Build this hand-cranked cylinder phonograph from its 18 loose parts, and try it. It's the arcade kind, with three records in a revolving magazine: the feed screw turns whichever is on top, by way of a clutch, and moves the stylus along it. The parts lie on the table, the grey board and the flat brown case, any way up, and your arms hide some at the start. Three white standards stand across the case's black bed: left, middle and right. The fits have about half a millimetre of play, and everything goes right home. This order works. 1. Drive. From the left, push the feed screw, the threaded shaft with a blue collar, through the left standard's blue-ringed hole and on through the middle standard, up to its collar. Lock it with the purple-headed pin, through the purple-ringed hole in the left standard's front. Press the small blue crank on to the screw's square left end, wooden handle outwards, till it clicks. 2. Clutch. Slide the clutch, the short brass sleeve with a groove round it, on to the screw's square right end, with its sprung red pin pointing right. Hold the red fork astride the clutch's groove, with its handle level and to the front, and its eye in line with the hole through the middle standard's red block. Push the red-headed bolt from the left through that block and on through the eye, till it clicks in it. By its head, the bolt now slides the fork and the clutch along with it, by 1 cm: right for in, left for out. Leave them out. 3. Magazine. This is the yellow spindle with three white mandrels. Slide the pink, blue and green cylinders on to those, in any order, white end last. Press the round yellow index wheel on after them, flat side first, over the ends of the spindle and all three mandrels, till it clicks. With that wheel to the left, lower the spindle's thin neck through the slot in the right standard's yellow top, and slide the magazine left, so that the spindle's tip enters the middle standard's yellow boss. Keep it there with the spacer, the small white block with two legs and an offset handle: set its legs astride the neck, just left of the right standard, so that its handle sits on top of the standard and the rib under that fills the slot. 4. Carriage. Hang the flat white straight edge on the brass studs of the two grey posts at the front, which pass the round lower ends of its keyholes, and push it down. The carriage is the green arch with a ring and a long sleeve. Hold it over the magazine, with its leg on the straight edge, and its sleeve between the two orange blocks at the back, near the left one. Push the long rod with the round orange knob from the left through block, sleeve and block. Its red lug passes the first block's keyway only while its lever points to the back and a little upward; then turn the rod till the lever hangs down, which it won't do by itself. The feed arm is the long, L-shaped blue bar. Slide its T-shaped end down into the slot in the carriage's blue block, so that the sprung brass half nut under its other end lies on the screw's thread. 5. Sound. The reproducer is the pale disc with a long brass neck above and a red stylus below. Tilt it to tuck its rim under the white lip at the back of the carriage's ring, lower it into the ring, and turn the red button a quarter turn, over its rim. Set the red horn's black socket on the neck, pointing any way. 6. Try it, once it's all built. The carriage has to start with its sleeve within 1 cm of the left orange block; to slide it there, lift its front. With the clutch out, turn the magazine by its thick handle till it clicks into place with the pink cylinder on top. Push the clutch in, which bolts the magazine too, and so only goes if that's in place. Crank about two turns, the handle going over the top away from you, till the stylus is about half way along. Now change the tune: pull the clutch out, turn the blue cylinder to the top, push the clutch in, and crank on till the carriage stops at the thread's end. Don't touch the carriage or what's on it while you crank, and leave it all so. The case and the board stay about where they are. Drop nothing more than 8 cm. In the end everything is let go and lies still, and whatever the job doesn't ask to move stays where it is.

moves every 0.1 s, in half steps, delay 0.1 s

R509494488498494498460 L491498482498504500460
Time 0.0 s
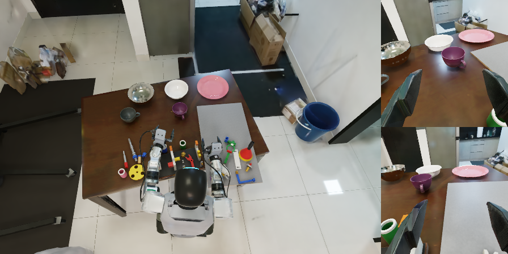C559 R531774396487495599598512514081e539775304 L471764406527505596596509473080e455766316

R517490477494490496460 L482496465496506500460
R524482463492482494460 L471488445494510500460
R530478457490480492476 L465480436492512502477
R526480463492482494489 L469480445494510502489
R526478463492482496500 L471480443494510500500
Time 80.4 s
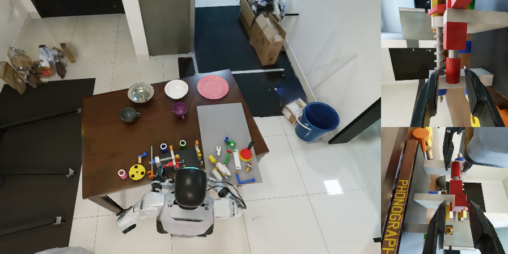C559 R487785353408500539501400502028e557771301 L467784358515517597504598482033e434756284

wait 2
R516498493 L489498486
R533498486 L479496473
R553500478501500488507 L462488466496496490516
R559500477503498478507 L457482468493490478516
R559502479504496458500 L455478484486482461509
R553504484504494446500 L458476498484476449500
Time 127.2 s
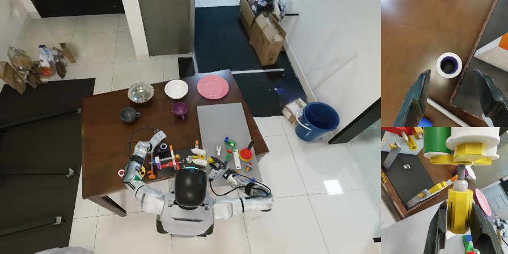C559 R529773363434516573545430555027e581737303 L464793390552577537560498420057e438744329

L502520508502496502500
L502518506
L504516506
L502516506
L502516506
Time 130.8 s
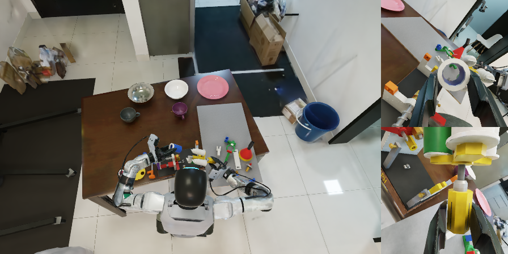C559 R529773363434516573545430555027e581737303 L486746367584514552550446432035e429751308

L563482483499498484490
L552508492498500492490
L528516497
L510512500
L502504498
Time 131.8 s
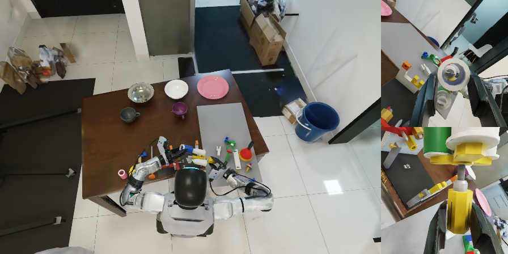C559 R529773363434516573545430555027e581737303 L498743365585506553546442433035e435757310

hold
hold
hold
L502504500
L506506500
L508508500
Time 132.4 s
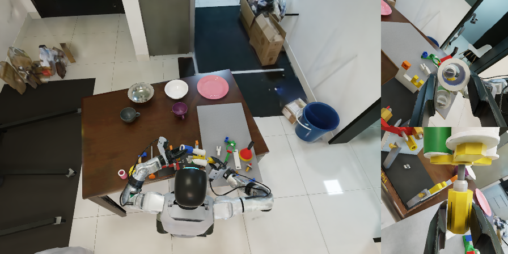C559 R529773363434516573545430555027e581737303 L498743365585506553546441433035e435757309

L510510500502502500490
L512510501
L516512501
L516514503
L518514503
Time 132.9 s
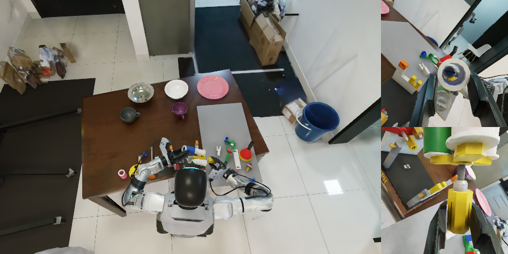C559 R529773363434516573545430555027e581737303 L501745364585505552545442432035e437759309

L516514505
L518512505
L518514503
L518514503
L518514503
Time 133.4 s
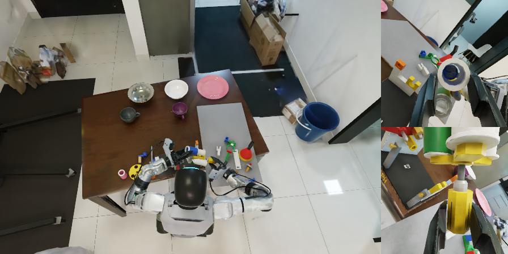C559 R529773363434516573545430555027e581737303 L505748365585505553545442433035e440761310

L520512501
L520512501
L520512501
L522514501
L522514501
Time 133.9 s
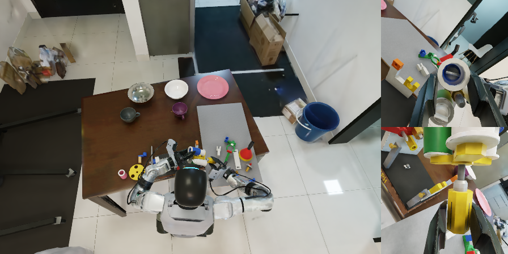C559 R529773363434516573545430555027e581737303 L508750366585505553546442433035e443763310

L522512501
L520510499
L514508499
L514508499
L516508499
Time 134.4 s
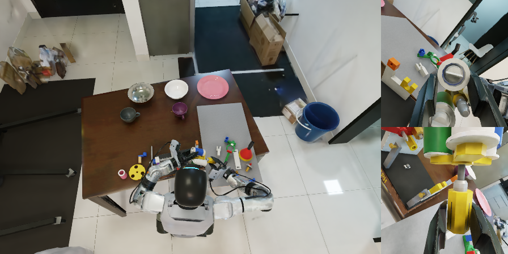C559 R529773363434516573544430555027e581737303 L512753366585506553546442433035e446765311

L516508499
R496498500 L512506497
R494494498502498502490 L508506496
R494494498 L506504496
R496494498 L506502496
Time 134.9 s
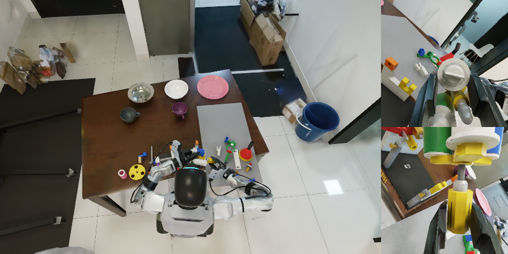C559 R529773363434516573544430555027e581737303 L513754366584505553546442433035e447765311

R496496498 L506502496
R496496498 L504502496
R496496498 L504502496
R496496498 L504502498
R496496500 L504502498
R496496500 L504502498
R496496498
R496496498
R498498500500500502490
R502502500498502500490 L500500498
L500500498500500500514
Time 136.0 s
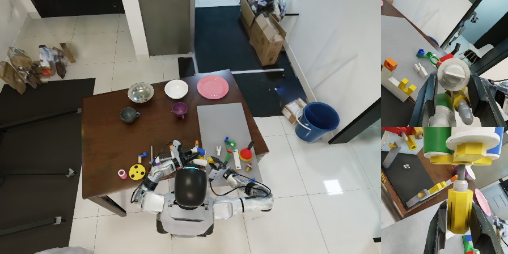C559 R529773363434515573545429555027e581737303 L514754366585505553546442433035e447765311

L500500498500500500511
L500500498500500500507
R504504502
R504504502
R504504502
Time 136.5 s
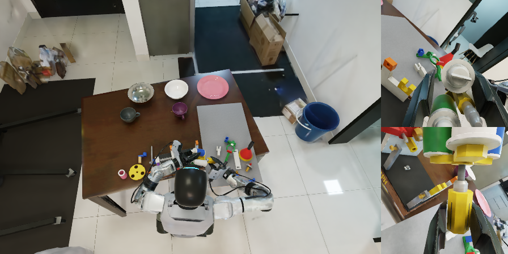C559 R529773363433515573545430555027e581737303 L514754366585505553546442433045e447765311

R504504502
R504502502
R504502502
R504502502
R504502502
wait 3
L484490497
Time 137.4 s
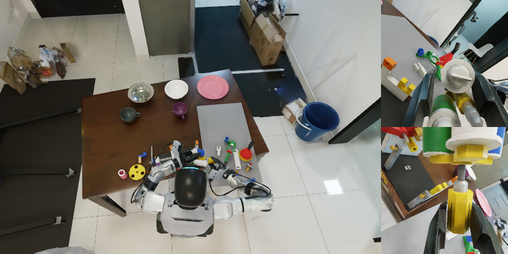C559 R529773363434516573545430556027e581737303 L514754366585505553546442433045e446765310

L468482493
L442478501496496502512
L422476512492490504512
R496500496 L397490525487478515507
R496500496 L383504529481470521500
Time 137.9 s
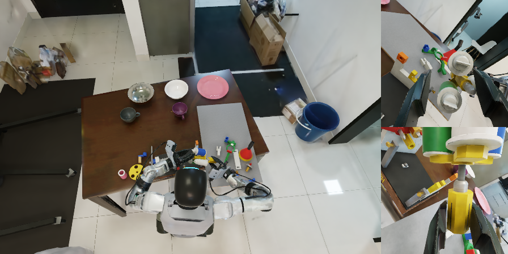C559 R530773364435516574546430555027e581737303 L504753365584512553550442435056e440761308

R496498496 L373516530477464525500
R496498496 L371520524475462525500
R496500498 L367524520475460525500
L366524514477462525500
L366526508477462527500
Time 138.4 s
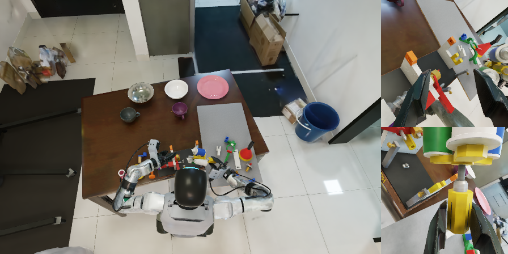C559 R529773364435516574545430555027e581736303 L478760367564541565575446461057e428751302

L366526504479460529500
L368528498479460529500e485470471
L368530494481460529500
L367534488479462529500
L365536482479462531500
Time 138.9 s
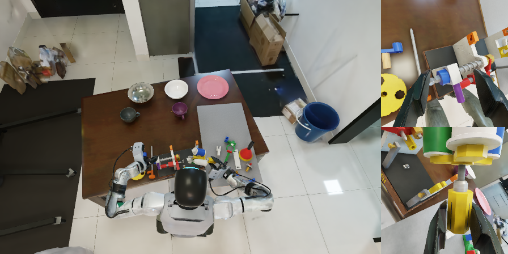C559 R529773363434516574545430555027e581737303 L452770364536566567591460490057e424744295

L365538478481462533500
L367538474481462533500
L369538470483464533500
L370538466483464533500e503504486
L384534465485468529500e505510486
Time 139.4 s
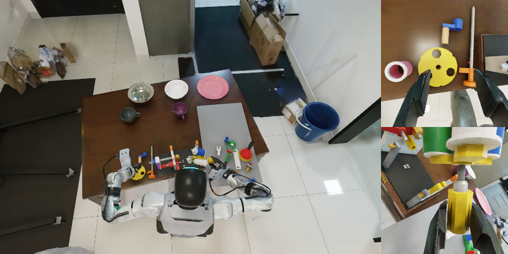C559 R529773363434516574545430555027e581737303 L428782356505582557597482517057e423740290

L398530465487472527500
L416522468491476522500
L435516471495480516500
L455504486500486510500
L468496497502490508500
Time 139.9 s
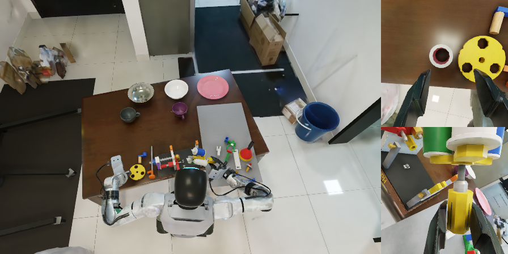C559 R529773363434516574545430555027e581737303 L414789348487587548595497531057e424742287

L476490503504492506500
L478490503504494506500
L480490505504494504500
L478490505504494506500
L482490505504494504500
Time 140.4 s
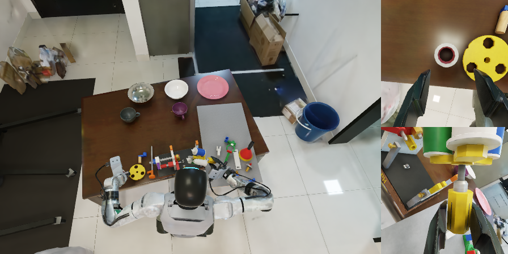C559 R529773363434516574545430555027e581737303 L413790347485587548595499532057e424742286

L488492505
L494496500
L496498498
hold
hold
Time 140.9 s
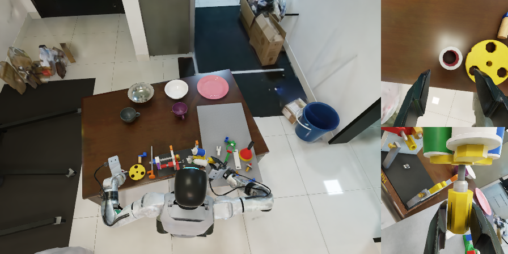C559 R529773363434516574545430555027e581737303 L411789348483586549594499534057e424742286

hold
L496514506
L495526512
L495536514
L498538508498498500500
L498532506
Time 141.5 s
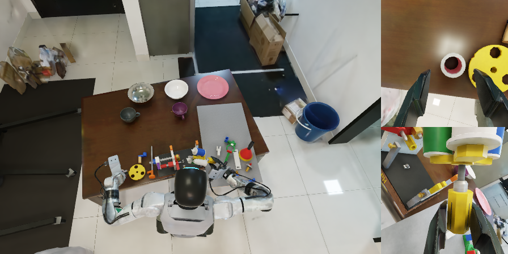C559 R529773363434516574545430555027e581737303 L409792350482585549594500535057e424743288

L500526506
L500522506
L502522506
L504522506
L504522504
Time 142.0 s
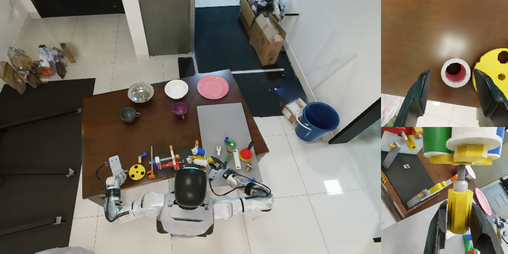C559 R529773363434516574545430555027e581737303 L408796352480585549593501536057e425745290

L504516504
L504510502
L506506502
L508504502
L508504502
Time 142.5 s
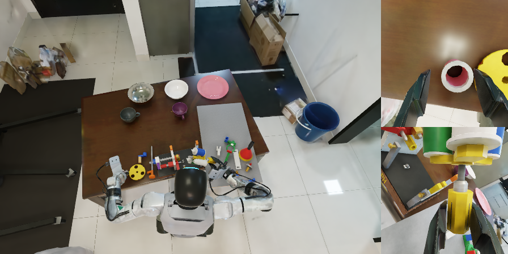C559 R529773363434516574545430555027e581737303 L408798352480585548593501536057e425746291

L508504502
L506504502
L504502500
hold
hold
L500500500500500500467
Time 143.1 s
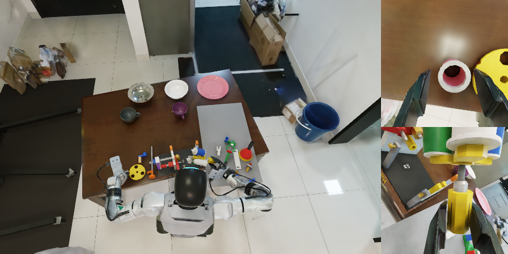C559 R529773363434516574545430555027e581737303 L409799352481585548594501535057e425746291

L500500500500500500467
L500500500500500500480
L500500500500500500489
L500500500500500500489
L500500500500500500489
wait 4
L500482500
L502464500
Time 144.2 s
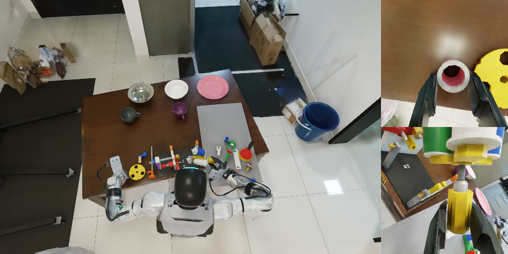C559 R529773363434516574545430555027e581737303 L409799352481585548594501535035e425746291

L518448501508514498490
L534440504516528497490
L556442507524544497490
L569440515532554499490
L573442515538560500490
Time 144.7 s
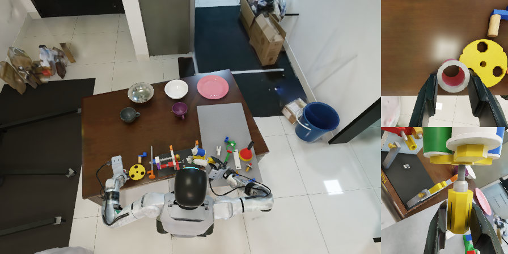C559 R529773363434516574545430555027e581737303 L415790350493582556598496519035e424741285

L575440517540562500490
L575440515540564500490
L575442513538564500490
L574444509538562500490
L576448505536562498490
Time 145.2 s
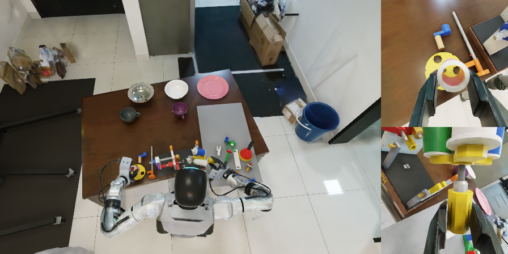C559 R529773363434516574545430555027e581737303 L432778352525564573596496471035e426737277

L576450501536562498490
L576454497534562498490
L574456495532560499490
L572456495532560499490
L572458493532560497490
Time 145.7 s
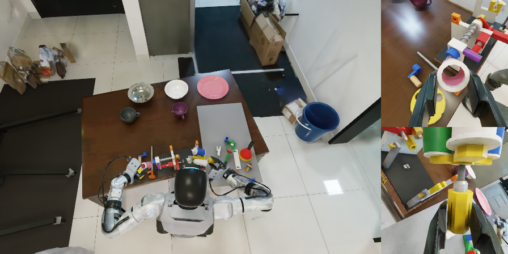C559 R529773363434516574545430555027e581737303 L448768352560544567572508431035e426739277

L572460493530560497490
L572460493530560499490
L572462491530560499490
L570462489530560499490
L570464489528560497490
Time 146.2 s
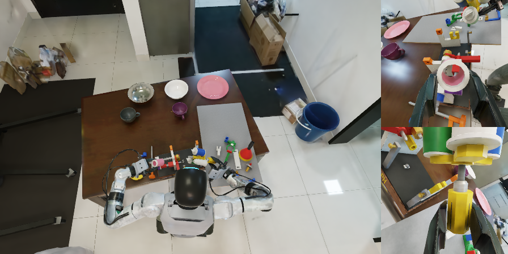C559 R529773363434516574545430555027e581737303 L465757352587529541533528410035e425743287

L570464489528560497490
L570464489526560497490
L570466489526560499490
L568466491526558497490
L566468491526558497490
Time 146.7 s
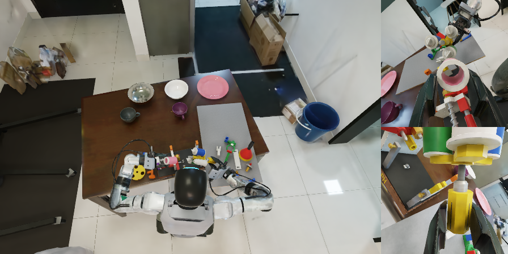C559 R529773363434516574545430555027e581737303 L479748350597522506494549413035e426747303

L566470491524558499490
L562476493522550499490
L558484493518544499490e537478574
L548504498510526500490e522480547
L542518500502514500490
